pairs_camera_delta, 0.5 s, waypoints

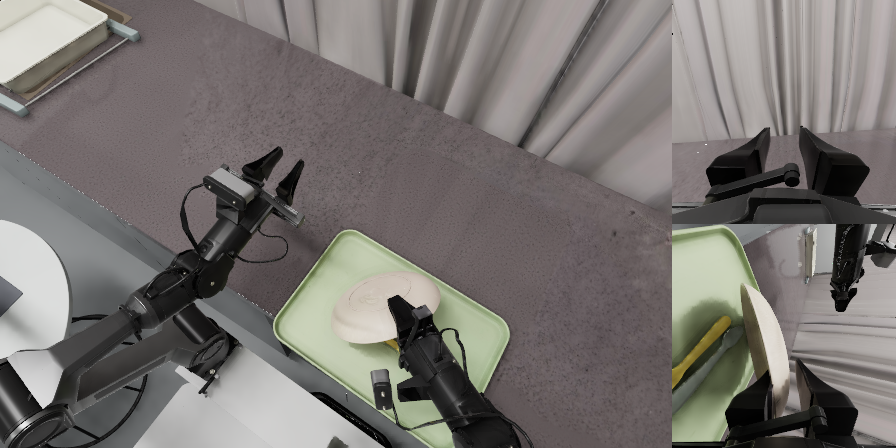R 95 132 675, -39 -60 70, -14 -71 -69, 22. L -78 -99 701, 55 -78 29, 83 52 -18, 37. Camera 802, 0 -46 -89

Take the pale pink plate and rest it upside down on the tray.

R: position x=+20 y=+54 z=+21 rotation rx=-8.5 ry=+3.4 rz=-1.4 grip=+67 | L: position x=+0 y=+0 z=+0 grip=+1
